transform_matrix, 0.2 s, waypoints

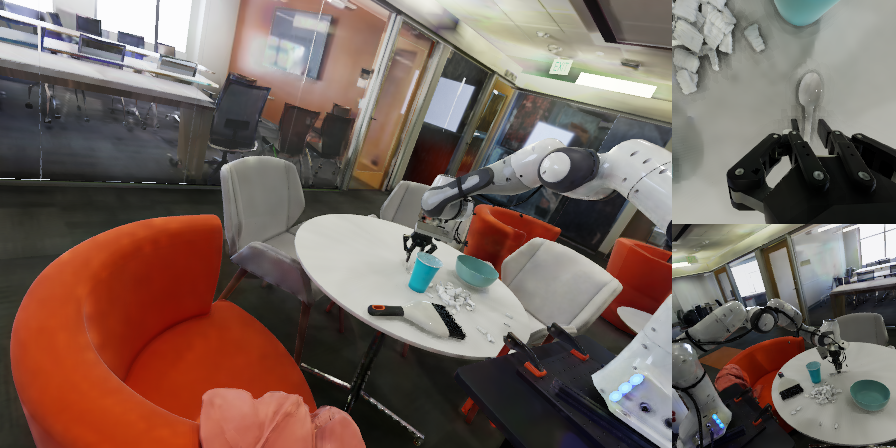R 722 -106 30, -2 0 -100, 59 81 -1, 30. Camera -75 892 558, 75 -56 -37, -48 -83 30
matrix: -0.810 0.587 -0.018 0.722 0.587 0.810 0.002 -0.106 0.016 -0.009 -1.000 0.030; gripper: 0.030

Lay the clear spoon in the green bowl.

matrix: -0.804 0.594 -0.004 0.726 0.594 0.804 -0.006 -0.104 0.000 -0.007 -1.000 0.018
